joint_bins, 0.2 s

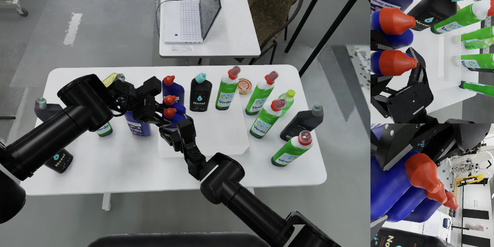R joints -18 -17 50 -84 -31 8 -22, 550 12 122, 89 36 -27, 37 -93 0, 85. L joints -59 33 -70 -76 27 25 -53, 536 34 168, 2 -69 -73, -100 -4 0, 36. Camera 146 -7 851, 47 -3 -88, -2 -100 2

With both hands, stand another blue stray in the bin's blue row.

128 129 128 131 128 126 129 106 129 127 128 130 127 126 128 0
